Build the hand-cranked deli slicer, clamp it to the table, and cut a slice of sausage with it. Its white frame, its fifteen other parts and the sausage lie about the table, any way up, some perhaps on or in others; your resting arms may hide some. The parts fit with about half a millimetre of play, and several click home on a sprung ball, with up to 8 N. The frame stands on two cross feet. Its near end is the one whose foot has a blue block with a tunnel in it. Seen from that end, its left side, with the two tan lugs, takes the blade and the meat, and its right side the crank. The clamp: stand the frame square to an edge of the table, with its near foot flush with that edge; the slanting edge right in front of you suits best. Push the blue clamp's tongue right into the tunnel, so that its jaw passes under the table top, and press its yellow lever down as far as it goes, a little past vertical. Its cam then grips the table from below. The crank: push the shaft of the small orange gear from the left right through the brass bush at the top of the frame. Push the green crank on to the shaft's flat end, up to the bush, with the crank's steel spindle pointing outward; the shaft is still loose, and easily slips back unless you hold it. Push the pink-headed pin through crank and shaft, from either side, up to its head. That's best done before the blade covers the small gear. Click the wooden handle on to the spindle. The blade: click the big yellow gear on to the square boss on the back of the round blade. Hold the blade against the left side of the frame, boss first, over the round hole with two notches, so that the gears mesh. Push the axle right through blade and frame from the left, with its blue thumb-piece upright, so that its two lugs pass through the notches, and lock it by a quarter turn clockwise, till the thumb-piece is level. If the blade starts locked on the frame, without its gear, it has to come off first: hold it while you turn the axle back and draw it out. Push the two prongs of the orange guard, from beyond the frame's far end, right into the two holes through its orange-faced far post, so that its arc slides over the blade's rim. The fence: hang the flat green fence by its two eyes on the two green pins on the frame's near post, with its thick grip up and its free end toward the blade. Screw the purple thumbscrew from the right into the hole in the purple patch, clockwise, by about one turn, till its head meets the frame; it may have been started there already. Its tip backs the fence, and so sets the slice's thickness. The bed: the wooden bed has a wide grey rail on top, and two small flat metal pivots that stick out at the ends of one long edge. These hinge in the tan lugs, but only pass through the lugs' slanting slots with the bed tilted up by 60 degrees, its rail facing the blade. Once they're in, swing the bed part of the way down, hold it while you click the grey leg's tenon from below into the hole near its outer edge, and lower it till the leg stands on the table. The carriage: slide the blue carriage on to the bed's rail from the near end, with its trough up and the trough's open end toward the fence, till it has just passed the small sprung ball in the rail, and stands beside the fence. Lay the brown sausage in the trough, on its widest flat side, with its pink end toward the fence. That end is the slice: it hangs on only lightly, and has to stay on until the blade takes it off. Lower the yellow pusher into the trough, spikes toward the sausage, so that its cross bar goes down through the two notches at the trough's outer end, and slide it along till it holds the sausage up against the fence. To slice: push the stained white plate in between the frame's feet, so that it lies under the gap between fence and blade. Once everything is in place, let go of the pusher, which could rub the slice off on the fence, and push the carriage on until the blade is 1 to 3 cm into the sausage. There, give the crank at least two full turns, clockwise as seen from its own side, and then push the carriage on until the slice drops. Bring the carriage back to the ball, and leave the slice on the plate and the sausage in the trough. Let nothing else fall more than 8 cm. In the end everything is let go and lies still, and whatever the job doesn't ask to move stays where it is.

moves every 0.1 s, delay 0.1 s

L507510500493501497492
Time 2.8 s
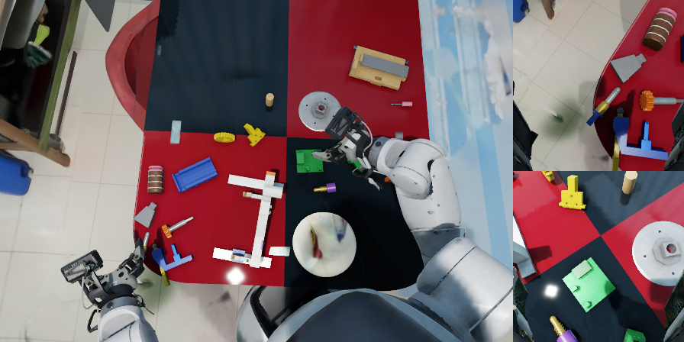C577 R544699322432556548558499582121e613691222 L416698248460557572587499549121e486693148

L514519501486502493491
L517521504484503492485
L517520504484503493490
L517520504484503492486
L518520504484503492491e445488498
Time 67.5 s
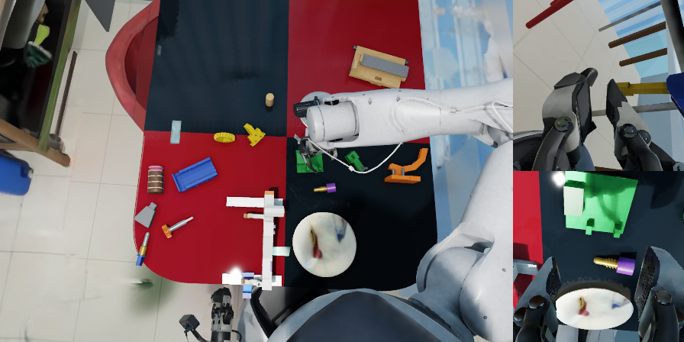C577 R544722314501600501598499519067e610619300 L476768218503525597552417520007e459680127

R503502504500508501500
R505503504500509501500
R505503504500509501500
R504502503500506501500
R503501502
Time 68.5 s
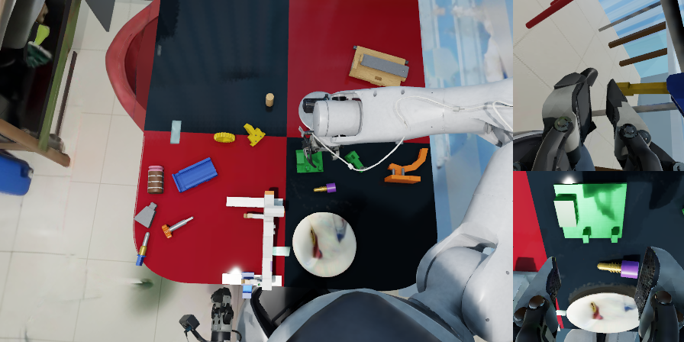C577 R546724316499600501600501505067e610618300 L476768218503525597552417520007e459680127

L499502494
L499503494499500500500
L499502496
hold
hold
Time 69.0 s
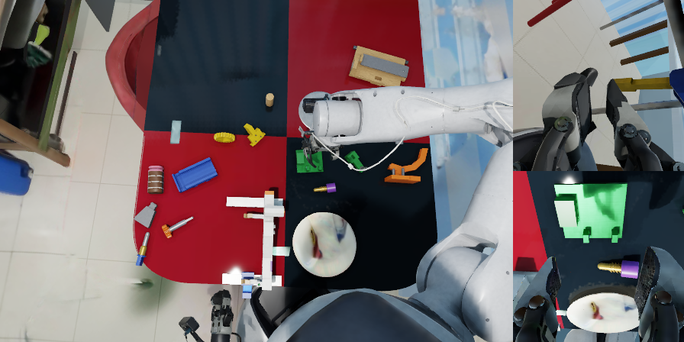C577 R546724316499600501600501505067e609616300 L476769216504526597552417520007e459679126

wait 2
Re491487502
Re482475502
R501498503e477471502
R501498503e476471500
R502499503e474473499
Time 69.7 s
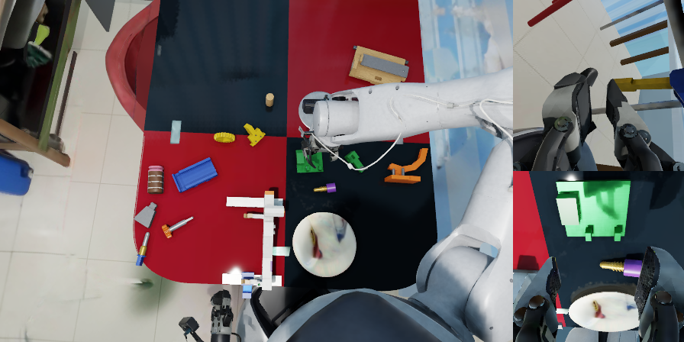C577 R545724315498600500600502504067e602608300 L476769216504526597552417520007e459679126

R503499503e472474498
R502499503e471475497
R502499503e470477495
R503499502
R503499502
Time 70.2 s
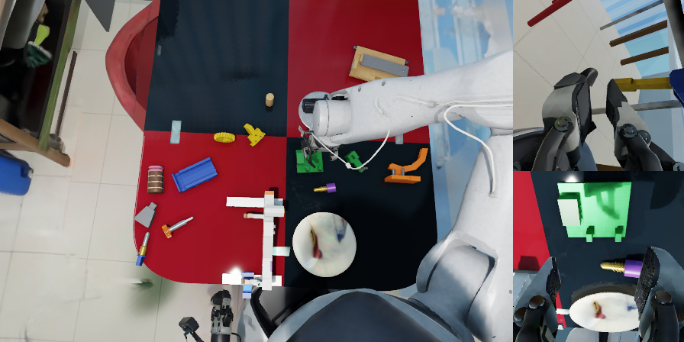C577 R546724316498600501600501505067e591598300 L476769216504526597552417520007e459679126

hold
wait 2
R500513491
R500525484
R501528478497500499500
R501525483
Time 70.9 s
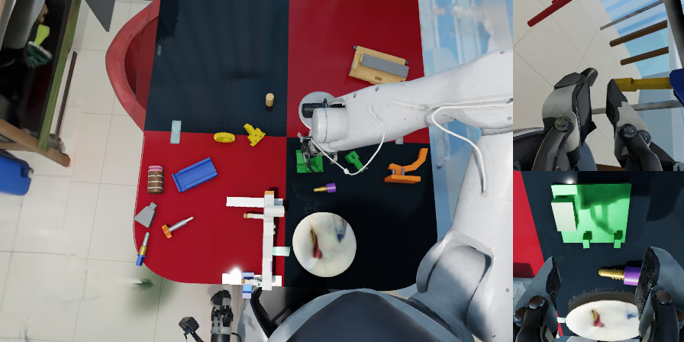C577 R546729313499600501600501505067e588600301 L476769216504526597552417520007e459679126

R500522489
R501519492
R501515493
R500509495
R499508497
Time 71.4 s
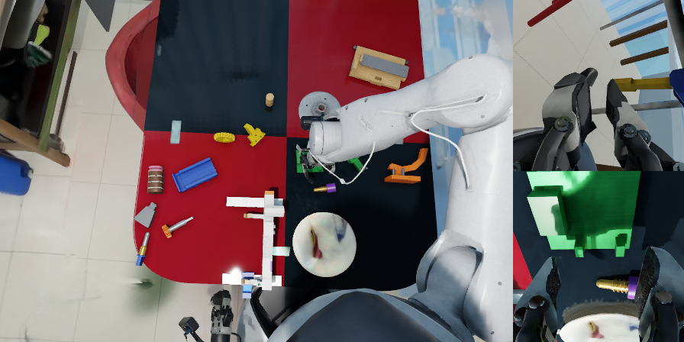C577 R546739308499600500600501505067e585606303 L476769216504526597552417520007e459679126

R499508499
R500508499
R500507499
R499507499
R499507499
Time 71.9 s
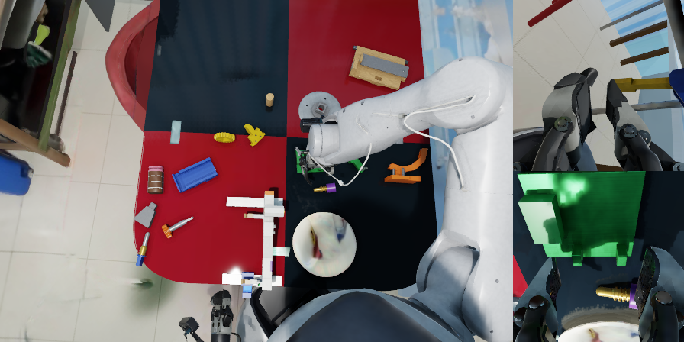C577 R546742308499600500600501505067e584609304 L476769216504526597552417520007e459679126

R499507499
R500505499
R500502499
hold
hold
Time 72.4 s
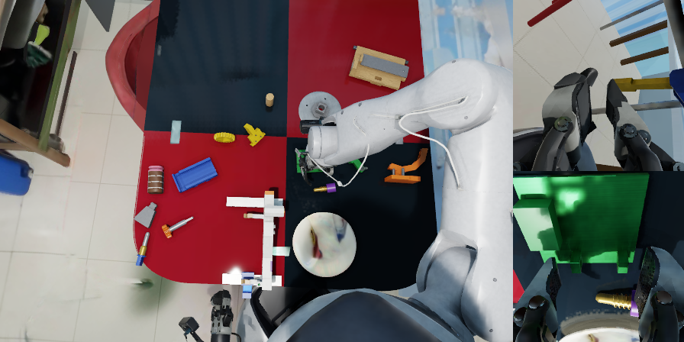C577 R546744308499600500600501505067e583610304 L476769216504526597552417520007e459679126

hold
R499501500500499499460
R499501500500499499460
R499500499500500500460
R500500499500500500460
R500500499500500500460
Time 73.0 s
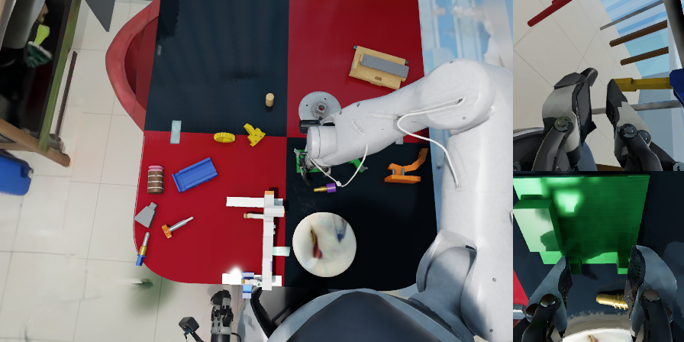C577 R546744308500600500600500505047e582610304 L476769216504526597552417520007e459679126

R500500499499500500460
hold
hold
hold
hold
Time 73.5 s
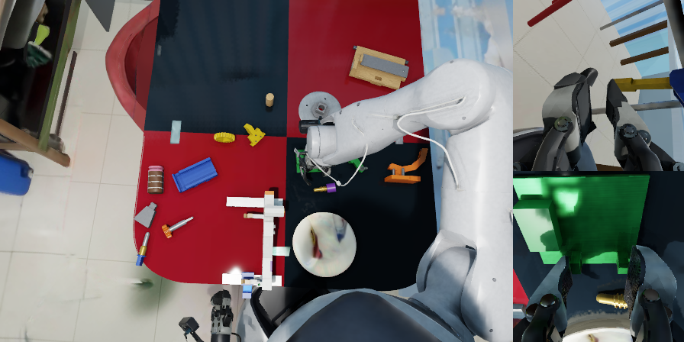C577 R546744308500600499600500505047e584608303 L476769216504526597552417520007e457678126

R497478499500499501490 L497488501502504507500
R494457498500499503490 L494476501504509513500
R478455498502496510490 L491470501506511514500
R466463495502493515490 L491470501506511514500
R462470492501492516490 L492471501506511515507
R461473492502492516490 L492470501506511515507
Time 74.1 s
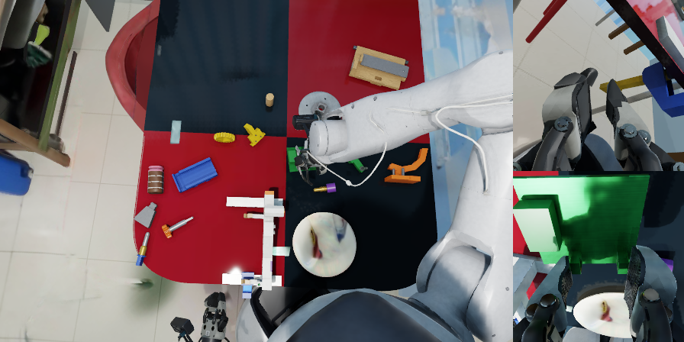C577 R535726305483599499597517515047e591600300 L473755216516519597573432501010e450671123

R460474491502492517490 L491470502506511515505
R460474491501492517490 L491469503506511515500
R461474491501492517490 L492470505506511515500
R461474491501492517490 L492471507506511515500
R462474491501492516490 L492471510506511515500e490483496
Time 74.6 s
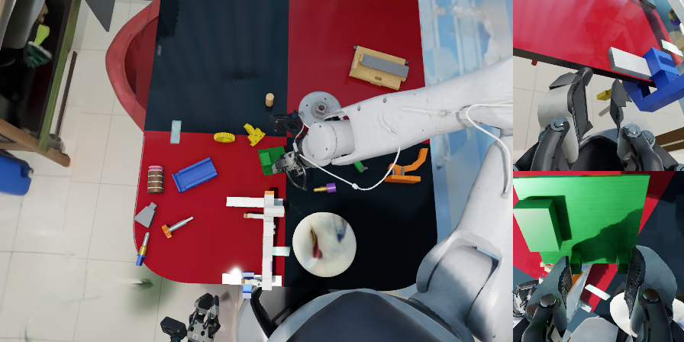C577 R516715301457590497586542528047e595598299 L470742217530516594585451481014e442662120

R461473492501492516490 L493472512506511514500e491484497
R461473491501492516490 L494472514507511514500
R462475491501492516490 L495473516507512515500
R462476491501492516490 L495473520506512515500
R462477492501492516490 L496474522506512514500
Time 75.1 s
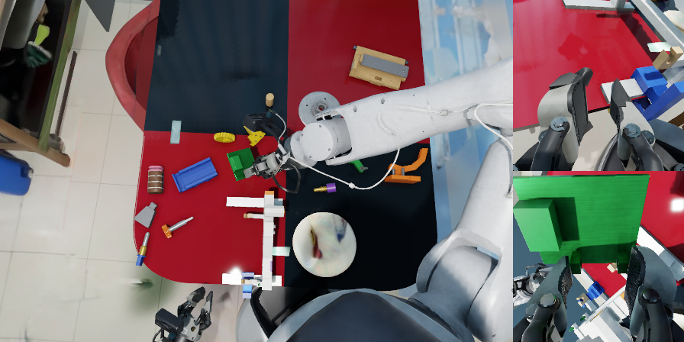C577 R494700295432572489563566542047e595600300 L468727223547517587588480456014e436654121

R462477492501492516490 L497474525507512514500
R462477492501492516490 L498475527507512514500
R465478492502493515490 L499476528507511513507
R468481492502493513490 L499478527506510512507
R476486494501495510490 L500483521505508509505
